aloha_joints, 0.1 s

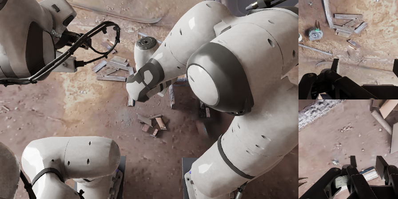R joints 27 8 8 -149 -2 157 -27, 355 30 104, -2 -1 -100, -89 46 1, 39. L joints 2 -64 8 -161 3 125 7, 343 269 443, 47 -1 -88, 3 100 0, 89. Camera -114 -2 969, 45 3 -89, 3 -100 -2
[0.039, -1.117, 0.136, -2.813, 0.056, 2.185, 0.119, 1.00, 0.472, 0.144, 0.133, -2.605, -0.039, 2.732, -0.478, 0.44]

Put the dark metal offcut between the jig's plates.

[0.039, -1.117, 0.136, -2.813, 0.056, 2.185, 0.119, 1.00, 0.557, 0.102, 0.181, -2.728, -0.067, 2.823, -0.314, 0.45]
